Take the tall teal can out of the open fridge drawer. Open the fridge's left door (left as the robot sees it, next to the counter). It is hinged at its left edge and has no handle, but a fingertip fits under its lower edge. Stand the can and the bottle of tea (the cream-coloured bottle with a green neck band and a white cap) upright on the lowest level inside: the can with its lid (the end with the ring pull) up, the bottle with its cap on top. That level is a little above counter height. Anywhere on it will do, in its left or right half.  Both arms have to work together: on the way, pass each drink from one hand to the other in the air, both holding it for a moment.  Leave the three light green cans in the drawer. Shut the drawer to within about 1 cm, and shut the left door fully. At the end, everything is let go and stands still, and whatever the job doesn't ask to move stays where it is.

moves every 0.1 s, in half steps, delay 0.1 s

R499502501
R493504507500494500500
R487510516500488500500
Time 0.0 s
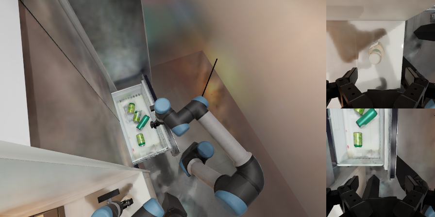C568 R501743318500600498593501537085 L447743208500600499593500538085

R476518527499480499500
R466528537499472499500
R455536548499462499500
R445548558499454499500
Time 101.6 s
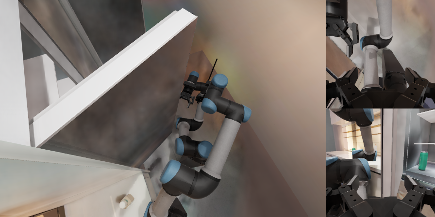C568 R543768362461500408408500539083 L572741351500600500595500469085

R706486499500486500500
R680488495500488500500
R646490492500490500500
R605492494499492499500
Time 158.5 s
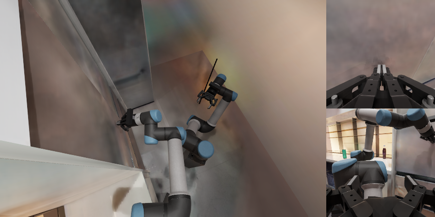C568 R575766361441500419419500559083 L429749323413550500501500600001

L490500499
L492500500
L494502500
L494502500
L494502500
L496500501
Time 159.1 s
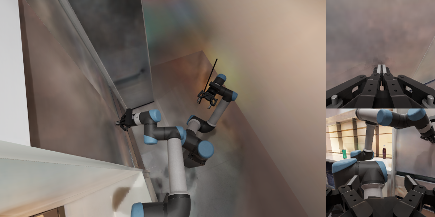C568 R575766361441500419419500559083 L428749323413550500500500600001

hold
hold
hold
hold
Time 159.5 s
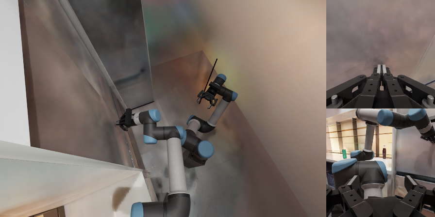C568 R575766361441500419419500559083 L427749323413550499499500600001

hold
L499500499
L497500497
L496500496
L496500496
L496502496
L494502494
L493502496
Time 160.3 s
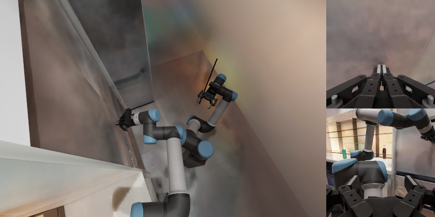C568 R575766361441500419419500559083 L427748323413550499499500600001

L493502496
L491502494
L493502493
L493502493
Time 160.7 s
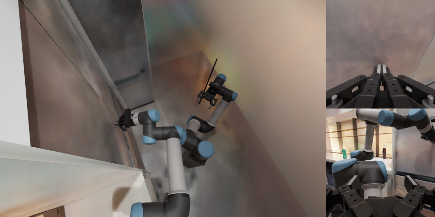C568 R575766361441500419419500559083 L426748322413550500499500600001

L494502494
L500500500
hold
L501500499
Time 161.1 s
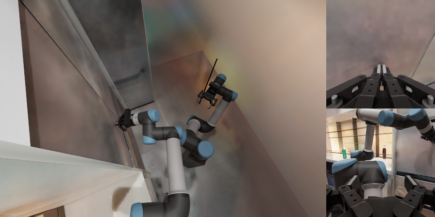C568 R575766361441500419419500559083 L426748322413550500500500600001

hold
L527474504
L551450508
L582418511500500500540
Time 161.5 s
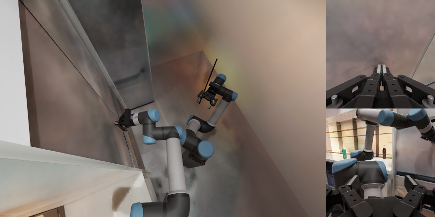C568 R575766361441500419419500559083 L426748322413550499499500600001

L605394511501500501540
L588408508501500501540
L564432504503502500540
L538456501503502500540
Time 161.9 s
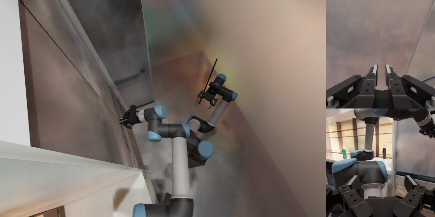C568 R575766361441500419419500559083 L436738324413550499499501600021

L523476500501502499540
L513486498501500499540
L508490500500500500540
L506492500500500500534
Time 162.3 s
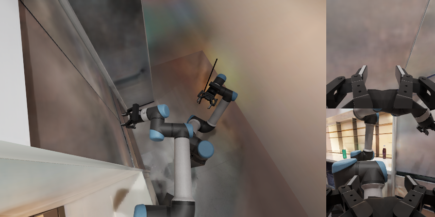C568 R575766361441500419419500559083 L439735324413550499499500600058

L503496500500500500520
L500498500500500500506
hold
hold
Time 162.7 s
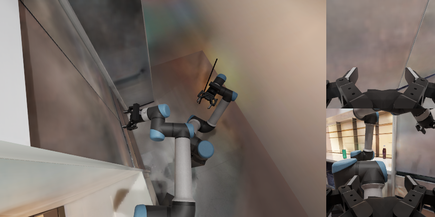C568 R575766361441500419419500559083 L440734324413550499499500600084

hold
hold
hold
hold
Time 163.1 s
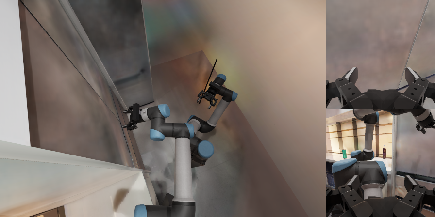C568 R575766361441500419419500559083 L440734324413550499499500600085

hold
hold
hold
hold
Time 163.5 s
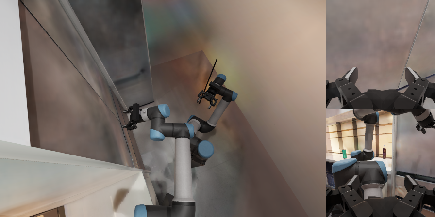C568 R575766361441500419419500559083 L440734324413550500499500600085

hold
hold
hold
hold
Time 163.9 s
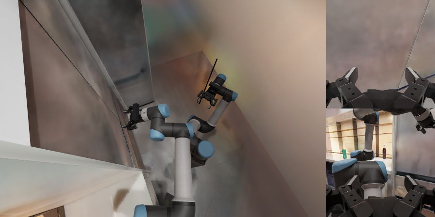C568 R575766361441500419419500559083 L440734324413550499499500600085

done
